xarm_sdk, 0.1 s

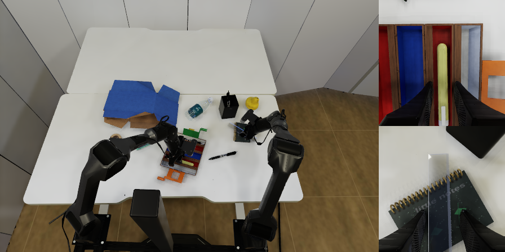R 470 -329 21, 27 39 -88, 81 -58 -1, 41. L 297 -20 39, -7 -24 -97, -96 27 1, 26. Camera -144 -48 997, 54 0 -84, 4 -100 3
right.set_servo_cartesian([469.5, -329.1, 21.0, -179.2, -28.2, 53.8])
right.set_gripper_position(348)
left.set_servo_cartesian([296.8, -20.1, 39.4, 179.6, -14.6, -105.4])
left.set_gripper_position(222)

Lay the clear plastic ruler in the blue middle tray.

right.set_servo_cartesian([469.5, -325.5, 17.0, -179.2, -28.1, 54.3])
right.set_gripper_position(280)
left.set_servo_cartesian([296.9, -18.9, 36.5, 179.6, -14.4, -105.1])
left.set_gripper_position(227)
